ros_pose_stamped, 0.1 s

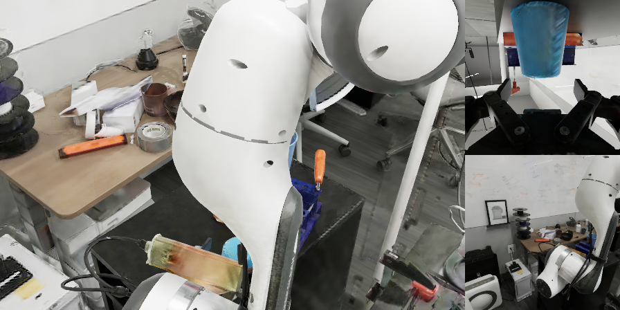R 417 113 95, 34 -92 -21, 94 34 2, 88. Camera 46 548 739, 52 -60 -61, -76 -65 0
pose: {position: {x: 0.4169, y: 0.1132, z: 0.0945}, orientation: {x: 0.452, y: 0.634, z: -0.355, w: 0.518}}
gripper: {position: 0.0876}

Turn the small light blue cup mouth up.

pose: {position: {x: 0.4201, y: 0.0975, z: 0.0536}, orientation: {x: 0.453, y: 0.631, z: -0.354, w: 0.521}}
